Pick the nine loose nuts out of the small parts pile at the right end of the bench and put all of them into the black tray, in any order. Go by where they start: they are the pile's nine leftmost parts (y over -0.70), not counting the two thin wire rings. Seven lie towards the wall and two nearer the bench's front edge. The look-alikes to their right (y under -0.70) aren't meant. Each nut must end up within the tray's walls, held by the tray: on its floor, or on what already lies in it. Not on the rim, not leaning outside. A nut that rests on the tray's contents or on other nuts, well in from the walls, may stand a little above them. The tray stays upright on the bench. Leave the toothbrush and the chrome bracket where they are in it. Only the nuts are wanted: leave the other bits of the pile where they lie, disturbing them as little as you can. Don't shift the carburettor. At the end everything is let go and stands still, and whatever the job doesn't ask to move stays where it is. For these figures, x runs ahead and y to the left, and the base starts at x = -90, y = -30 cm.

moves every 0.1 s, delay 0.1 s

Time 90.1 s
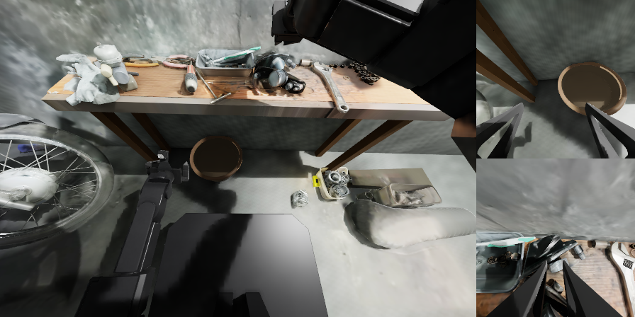C560 R533543380498572569600499503025e593514305 L434625317490551586598517501099e428601199

R566498494511501501500
R566500495509501501500e548523460
R568499498506502501500e542519461
R569501500503503502500
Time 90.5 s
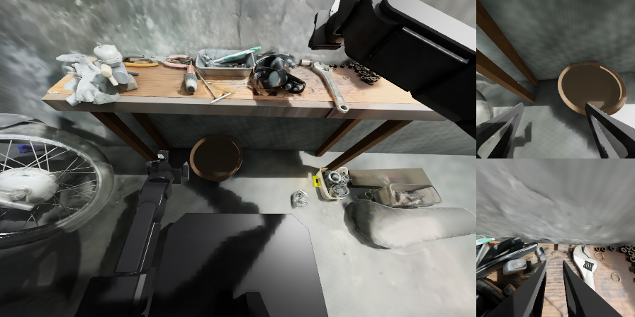C560 R562543379499559581600498503025e615522289 L434625317490551586598517501099e428601199

R571499503501503502500
R576499506500505501500
R577501506499506501500
R572502506499505501500
